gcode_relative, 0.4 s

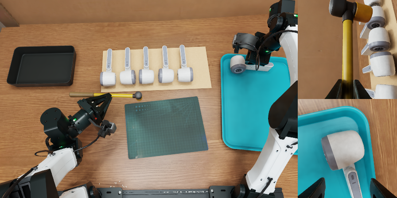R 488 -331 113, 23 3 -97, 92 -32 21, 49. L 316 186 154, 72 -68 -14, -18 2 -98, 13. Camera 65 39 801, 35 2 -94, -1 -100 -2

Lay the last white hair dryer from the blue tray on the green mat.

T1 G91 G1 X3.0 Y-21.2 Z-3.8 A-3.8 B3.2 C5.3 S47.7
T2 G91 G1 X-0.3 Y0.1 Z-0.2 A-0.1 B0.0 C-0.2 S0.0
